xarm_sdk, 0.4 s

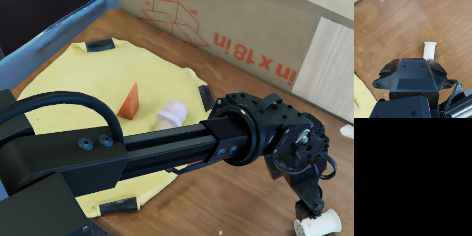R 297 -120 59, 21 -15 -97, -50 -86 3, 55. Camera 13 -152 549, 47 35 -81, 59 -81 0
arm.set_servo_cartesian([297.3, -120.3, 59.4, 178.4, -15.0, -29.9])
arm.set_gripper_position(838)

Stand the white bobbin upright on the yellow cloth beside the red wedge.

arm.set_servo_cartesian([290.9, -146.1, 54.4, 179.4, -20.5, -33.9])
arm.set_gripper_position(850)
